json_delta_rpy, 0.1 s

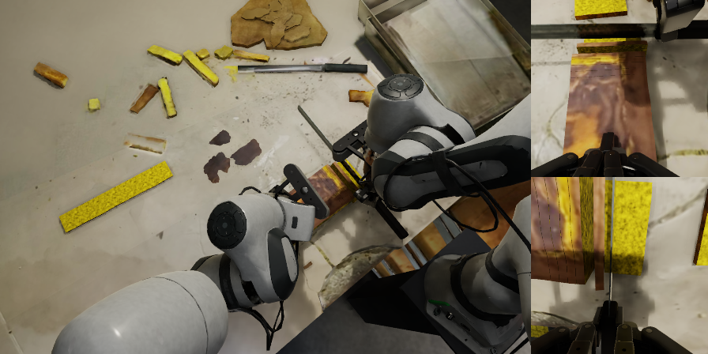R 260 -282 61, -28 8 -96, 2 -100 -9, 17. L 347 -133 58, -3 -49 -87, -100 7 -1, 1. Camera 233 58 943, 24 -19 -95, -61 -79 0

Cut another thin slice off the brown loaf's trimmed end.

{"right": {"position": {"x": 0.0, "y": 0.5, "z": -2.8}, "rotation": {"roll": -0.5, "pitch": -0.1, "yaw": 0.1}, "grip": 0.00}}
